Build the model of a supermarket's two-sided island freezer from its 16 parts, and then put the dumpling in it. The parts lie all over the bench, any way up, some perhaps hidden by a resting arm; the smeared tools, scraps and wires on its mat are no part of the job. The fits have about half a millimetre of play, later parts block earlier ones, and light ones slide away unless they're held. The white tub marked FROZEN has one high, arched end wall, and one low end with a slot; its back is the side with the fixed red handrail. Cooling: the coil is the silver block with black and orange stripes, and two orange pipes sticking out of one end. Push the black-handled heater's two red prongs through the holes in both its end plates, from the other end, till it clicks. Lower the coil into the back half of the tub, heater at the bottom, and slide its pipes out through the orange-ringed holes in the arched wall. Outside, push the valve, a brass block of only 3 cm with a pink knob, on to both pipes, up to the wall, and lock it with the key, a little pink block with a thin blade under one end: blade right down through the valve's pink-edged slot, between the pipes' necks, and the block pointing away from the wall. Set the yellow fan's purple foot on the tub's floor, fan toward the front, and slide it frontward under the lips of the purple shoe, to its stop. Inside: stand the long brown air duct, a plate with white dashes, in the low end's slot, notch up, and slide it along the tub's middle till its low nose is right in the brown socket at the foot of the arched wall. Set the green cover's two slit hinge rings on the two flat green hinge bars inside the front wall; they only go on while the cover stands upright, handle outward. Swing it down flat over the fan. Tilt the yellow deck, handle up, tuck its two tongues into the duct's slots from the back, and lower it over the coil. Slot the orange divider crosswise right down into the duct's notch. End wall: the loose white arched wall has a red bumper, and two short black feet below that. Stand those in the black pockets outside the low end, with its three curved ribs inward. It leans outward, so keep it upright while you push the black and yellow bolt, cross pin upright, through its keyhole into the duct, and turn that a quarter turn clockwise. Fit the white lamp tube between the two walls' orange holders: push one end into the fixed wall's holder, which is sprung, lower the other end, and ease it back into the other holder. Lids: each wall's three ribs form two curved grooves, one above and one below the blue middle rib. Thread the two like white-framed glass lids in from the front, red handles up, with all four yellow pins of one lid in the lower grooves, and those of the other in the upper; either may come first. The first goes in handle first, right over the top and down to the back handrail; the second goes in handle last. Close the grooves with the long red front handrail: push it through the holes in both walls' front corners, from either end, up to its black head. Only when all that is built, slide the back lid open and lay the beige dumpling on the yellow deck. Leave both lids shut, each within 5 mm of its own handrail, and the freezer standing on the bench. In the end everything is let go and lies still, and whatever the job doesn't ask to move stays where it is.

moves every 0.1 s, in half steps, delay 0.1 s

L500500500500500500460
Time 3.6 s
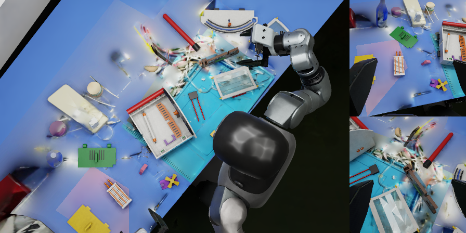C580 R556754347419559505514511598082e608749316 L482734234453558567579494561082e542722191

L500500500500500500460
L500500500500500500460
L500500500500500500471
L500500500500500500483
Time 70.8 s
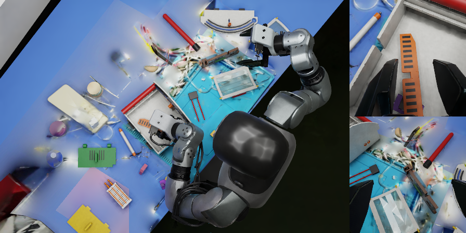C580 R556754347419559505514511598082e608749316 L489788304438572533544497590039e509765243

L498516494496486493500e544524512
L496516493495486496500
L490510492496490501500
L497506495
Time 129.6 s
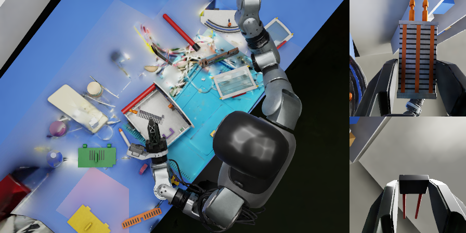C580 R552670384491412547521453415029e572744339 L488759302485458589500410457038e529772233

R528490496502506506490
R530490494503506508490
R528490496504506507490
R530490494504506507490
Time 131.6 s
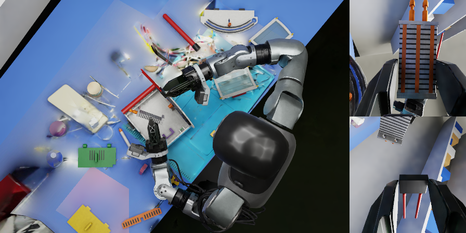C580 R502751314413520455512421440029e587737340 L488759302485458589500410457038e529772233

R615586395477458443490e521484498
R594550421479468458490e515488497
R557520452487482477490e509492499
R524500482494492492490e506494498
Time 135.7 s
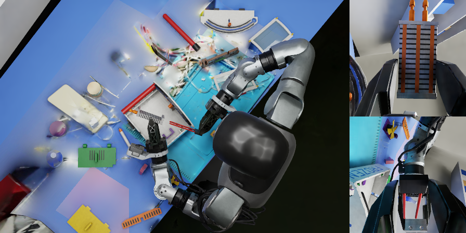C580 R525771293444542429491411455029e590735339 L488759302485458589500410457038e529772233

R485480510501504512490
R478476514500504514490
R474470515499506517490
R473470518499506517490
R477474513500504514490
R482480512501504512490
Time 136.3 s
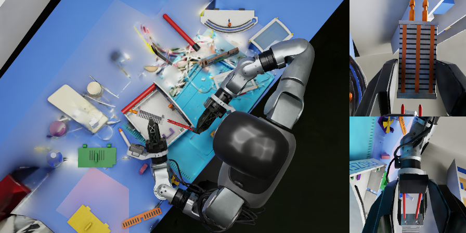C580 R523769294441538429494410456029e590735339 L488759302485458589500410457038e529772233

R487482509502504511490
R488482508501502509490
R488482508501502509490
R488484508501502509490
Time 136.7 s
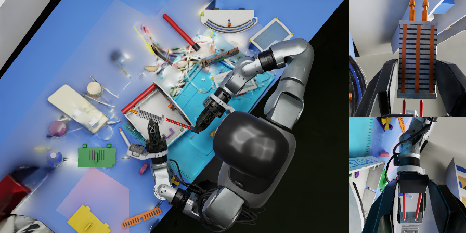C580 R522768294441538429495410456029e590735339 L488759302485458589500410457038e529772233

R488484508501504509490
R488484508501504509490
R490484507503502508490
R490484507503502508490
R490484507503502508490
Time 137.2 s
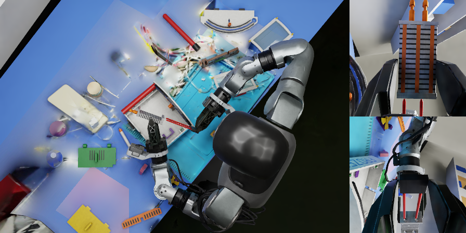C580 R522768295441537429495410457029e590735339 L488759302485458589500410457038e529772233

R490484507503502508490
R490484507501502509490
R487482509501502509490
R485480510502502506490
R485480510502502506490
R488482508500504507490
R488484508500504507490
R487484509501504509490
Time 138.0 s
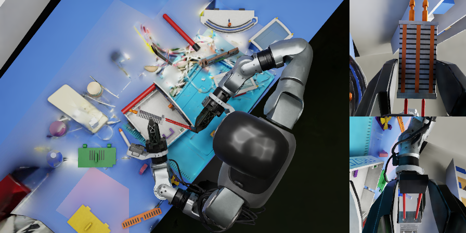C580 R522768295441538428495410457029e589735340 L488759302485458589500410457038e529772233

R488482508503504508490
R488484508503504508490
R488482508501504509490
R488482508500504507490
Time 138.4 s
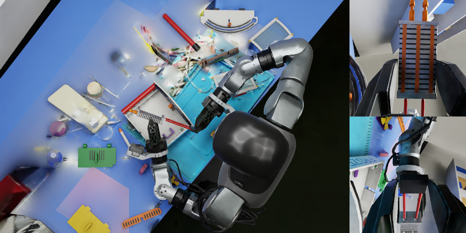C580 R522768295441538429495410456029e589735340 L488759302485458589500410457038e529772233

R488482508500504507490
R488482508500504507490
R488484508501504509490
R488484508501502509490
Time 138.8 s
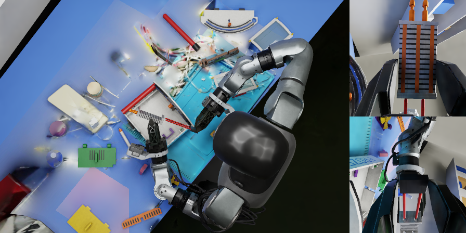C580 R521768295441538429495410457029e589735340 L488759302485458589500410457038e529772233

R492486506502502506490
R493488504
R492488506
R493490507
R494490506
R494490506
R493490504
R493490504
R494490506
R493490504
R493490504
R495492503
R495494503499500503490
R495494503
R496494505
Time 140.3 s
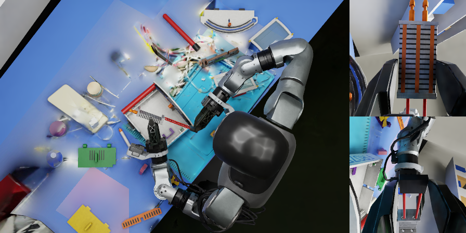C580 R521767295440537429495410456029e589735340 L488759302485458589500410457038e529772233

R495490503
R495490503
R493490504
R493490504
R495490503
R493490504502502506490
R493490504502502506490
R493490504
R495490503
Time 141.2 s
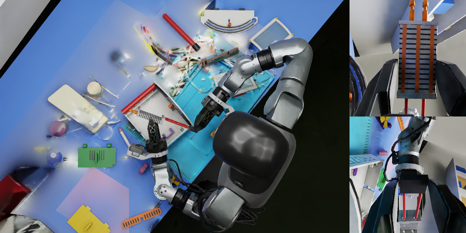C580 R521768295441537429495410457029e589735340 L488759302485458589500410457038e529772233

R495492503
R495494503
R496494505
R496494505
R496494505
R496496505
R496496505
R496496505
R496496505
R496496505
R497496502
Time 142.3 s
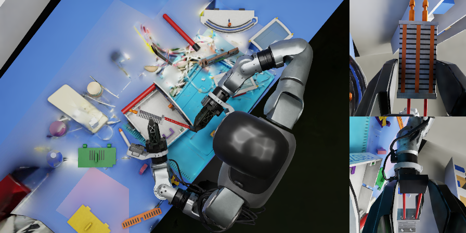C580 R521767295440537429496410456029e589735340 L488759302485458589500410457038e529772233

hold
hold
hold
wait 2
R500500500500500500490
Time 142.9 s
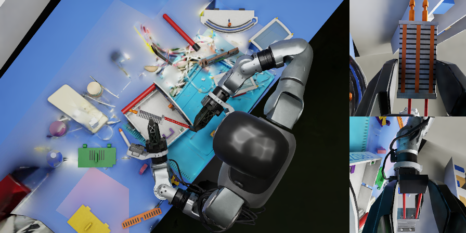C580 R521767295440537429497410456029e589735340 L488759302485458589500410457038e529772233

R502504499499500498490
R503506498
R505508497499500496490
R505508497
R505506497
R504502495
R502502496
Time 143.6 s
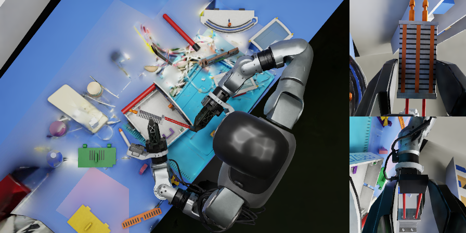C580 R521767295440538430496410456029e590735340 L488759302485458589500410457038e529772233

R503502498
R503502498
R503502498
R503502498
R503502498
R503502498
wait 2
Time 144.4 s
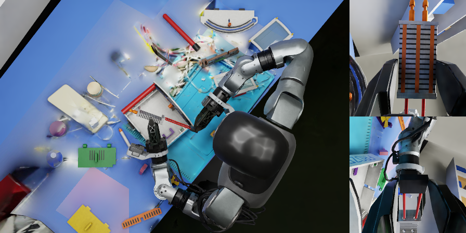C580 R521768295440538429495410456029e590736339 L488759302485458589500410457038e529772233

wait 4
R496498501
R494498502
R494498502
R492500503
R489498502
R492498503
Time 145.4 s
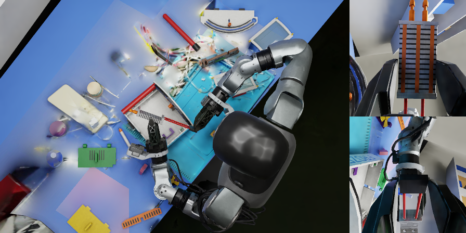C580 R520768295441538429495410457029e589736340 L488759302485458589500410457038e529772233

R492498503
R491498504
R491498504
R494498502
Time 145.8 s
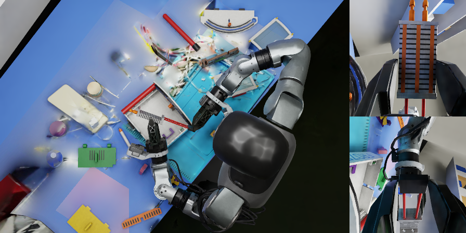C580 R519767295441537429495410457029e588736340 L488759302485458589500410457038e529772233

R494498502
R494500502
R497500502
R497500502
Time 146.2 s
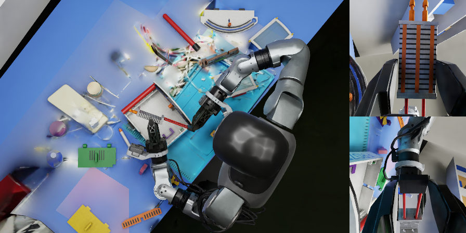C580 R519767295441537429495410457029e588736340 L488759302485458589500410457038e529772233

R497498502
R497500502
hold
R497500502
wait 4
R486498504
R477496508
R483496507
R484496506
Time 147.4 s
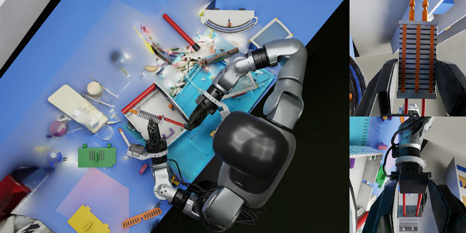C580 R516767296440538429496410456029e586737340 L488759302485458589500410457038e529772233

R483496507
R481496508
R483496507
R483496507
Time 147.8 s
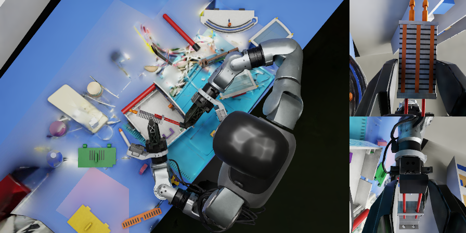C580 R514766297440538429495410456029e583738341 L488759302485458589500410457038e529772233

R483496507
R484496506
R486498504
R489498505
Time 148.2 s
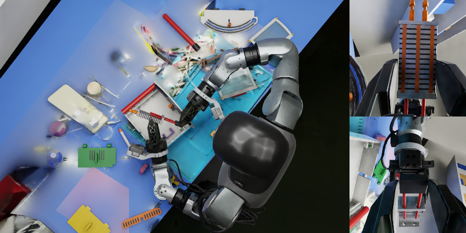C580 R510766299440538429495410456029e580738341 L488759302485458589500410457038e529772233

R491498504
R491498504
R491498504
R491498504
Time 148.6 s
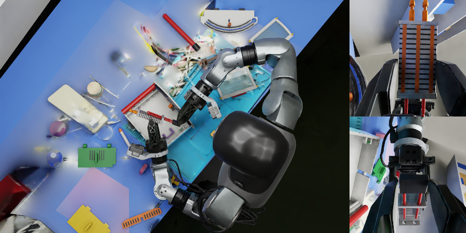C580 R508765299440538429495410456029e578739341 L488759302485458589500410457038e529772233

R493498504
R495498503
R492498503
R491498504
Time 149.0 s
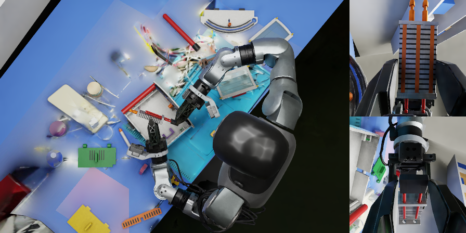C580 R507765300441538429495410456029e577739341 L488759302485458589500409457038e529772233

R491498504
R492498503
R492498503
R492498503499500498490
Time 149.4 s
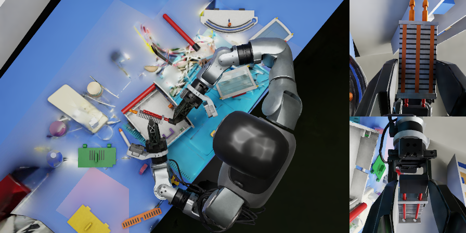C580 R505765300441538429495410456029e576739341 L488759302485458589500409457038e529772233

R493498504
R495498503
hold
hold
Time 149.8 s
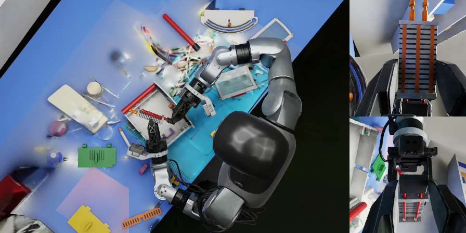C580 R504765301441538429495410457029e574739342 L488759302485458589500409458038e529772233

hold
hold
R497500502
R497500502
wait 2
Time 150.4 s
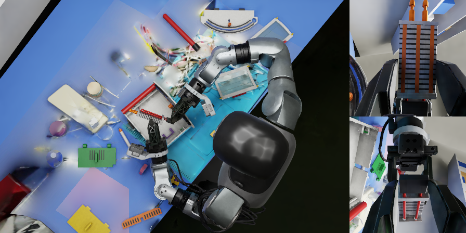C580 R504764301441538429495410457029e574739342 L488759302485458590500409458038e529772233

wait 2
R497500502
R494500502
R492500503
R492498503
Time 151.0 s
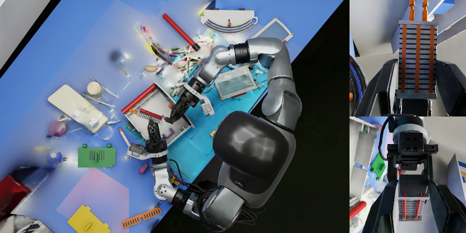C580 R503764301441538429495410457029e573739342 L488759302485458590500409458038e529772233

R492498503
R493498504
R492498503
R491498504
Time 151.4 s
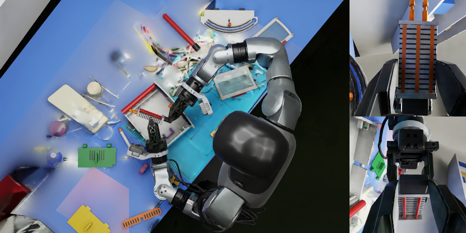C580 R502764302441538429495410457029e572739342 L488759302485458590500409458038e529772233

R492500503
R495498503
R497498502
R497498502
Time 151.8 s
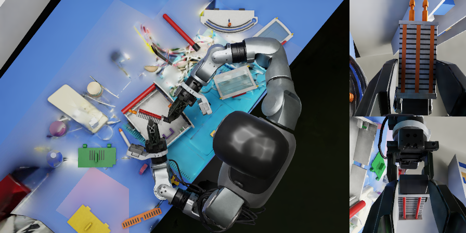C580 R502764302442538428495410457029e571739342 L487759302484458589500409458038e529772233

R495498503
R495498503
R497498502
R497498502
R497498502
R497498502
R497498502
R495498503
R495498503
R498500501
R499500498500500500490
R498500501500500500523
R498500501500500500523
R500500500500500500518
R501496494 L489506498497494499490
R501496494 L487506499497494499490
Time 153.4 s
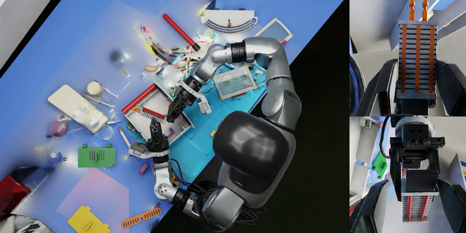C580 R501765302441539429493410456050e571739342 L490759302488457589499410456038e529772233

R501496494 L490506499497494499490
R501494494 L490506499
R508490504 L492506498
R516486513 L492506498
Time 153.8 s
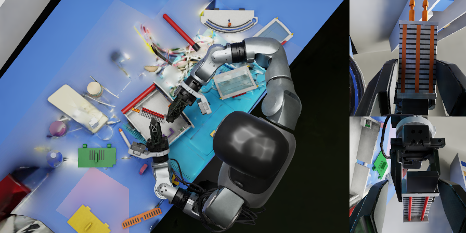C580 R501765303441539429493410456050e571738342 L489759302487457589499410456038e529772233

R518486512 L492506498
R518484512 L492506498
R519482514 L492506498
R516484513 L492504498e506502513
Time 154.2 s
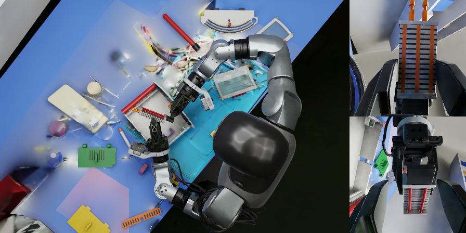C580 R504764306441539429493411456050e574736342 L489759302487457589499410456038e529772234

R519488514 L492506498e506502513
R523490516 L497504499
R526490521 L502504499
R526492521500500500500
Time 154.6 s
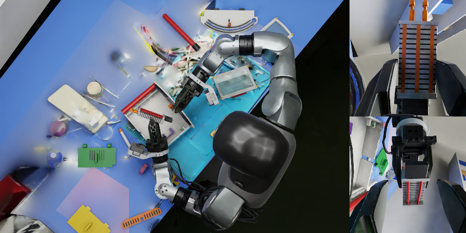C580 R507762309441538429494410457050e576734343 L488759302485457589500410456038e530773235

R526494521
R526492521501498497500 L501504502
R525492519 L501504502
R524496522
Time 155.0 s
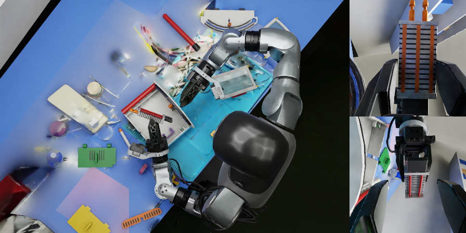C580 R511761313442539429492410457050e580731343 L488759302485457589500410456038e530773235

R526496521499500498500
R527498523
R527498523501500497500
R527498523501498497500
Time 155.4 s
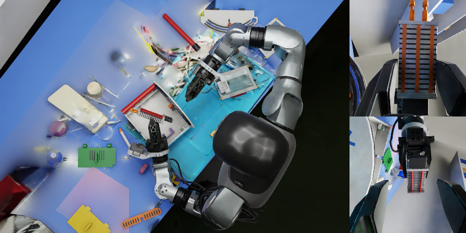C580 R515761316442540429491410457050e582729343 L488759302485457589500410457038e530773235

R528498524499498496500
R527498523499500496500
R520500516 L512496499498506508490e498500504
R512500507 L524494501496512519490e493500500
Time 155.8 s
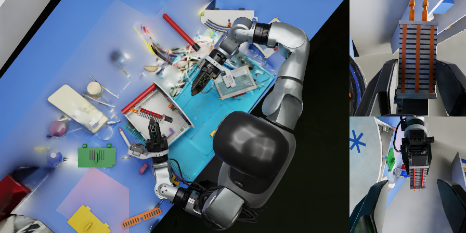C580 R519760321443541429489410457050e584726343 L489759302486458590500409457038e530773235

R504500502 L531488499497514528490
R504500502 L534488501499518527490
R504500502 L536492500498518526490
R504500502 L540494499499520524490
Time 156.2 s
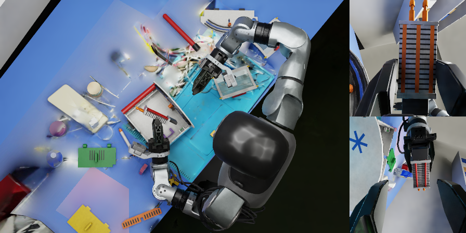C580 R520760321442541429489410458050e585726343 L493758302499459591510409459038e528772234

R504500502 L526494499499514517490
R504500502 L525496498498514516490
R504500502 L528496496499516517490
R504500502 L533498492497518521490
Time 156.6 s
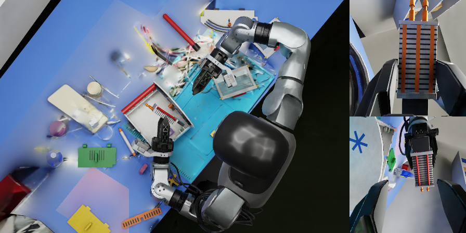C580 R520760321443541429489410458050e585726343 L499757302513461591515410459038e526772232

L527498494498514516490
L526500492500516514490
L528502491499518517490
L531506489496520519490
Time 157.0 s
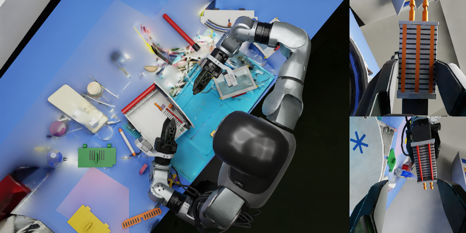C580 R520760321443541429489410457050e585725343 L505758301526464590520411459038e524771230

L526502492498514516490
L526504488497516514490
L526506485498516516490
L528508484497520517490
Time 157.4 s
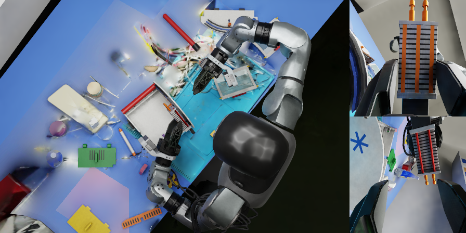C580 R520760321443541429489410457050e585725343 L510759299538469587524412459038e521770228

L524504486497516514490
L522506486497516514490
L524508482496518512490
L523512480494518513490
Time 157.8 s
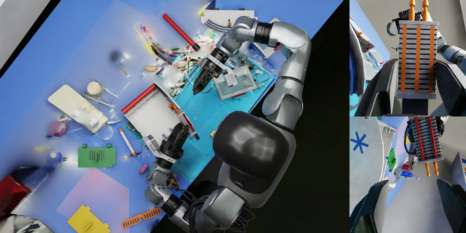C580 R520760321443541429489410457050e585725343 L514760297549474584526413458038e519768226

L521510481496518512490
R501498502489508505500 L511504488498510508490
R502496503476516511500 L504500495501504504490
R501490504468524517500 L498498497
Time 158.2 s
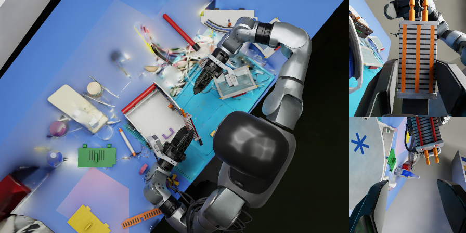C580 R521761321442540429488410459050e585726343 L519762294559481579528414458038e517767224

R497482502464526519500 L496498498
R496482501465528516500 L496498498
R494484499464530512500 L494498499
R495486496464530507500 L494498499
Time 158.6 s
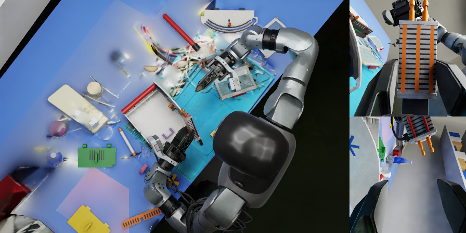C580 R523762322427520434489402482050e591728341 L519762294559481578528414458038e517767224

R495486496463530506500 L494498499
R496490493462528504500 L494498499
R496492493462528501500 L494498499
R497494492462528497500 L496498498
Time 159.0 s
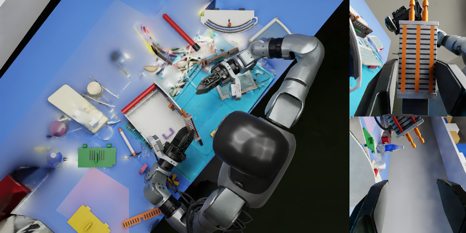C580 R523761321416506446490401504050e595729338 L519762294559481578528414458038e517767224

R499498491461528492500
R498500489460526491500
R498500487459524489500
R498502487458522487500
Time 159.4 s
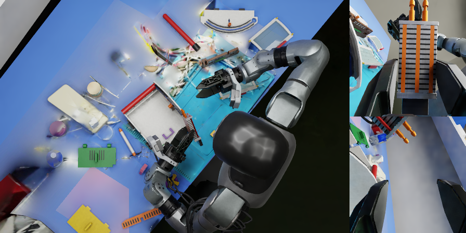C580 R524761320408500460488404527050e599731336 L519762294559481578528414458038e517767224

R500504486457522486500
R501506483456520484500
R501506483457518483500
R501506483456516481500
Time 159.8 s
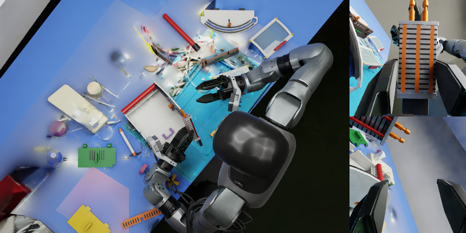C580 R524762317404500473486414550050e601731334 L518762294559481578528414458038e517767224

R501506480456516481500
R503506479453514481500
R502508477453512481500
R502508477452510479500
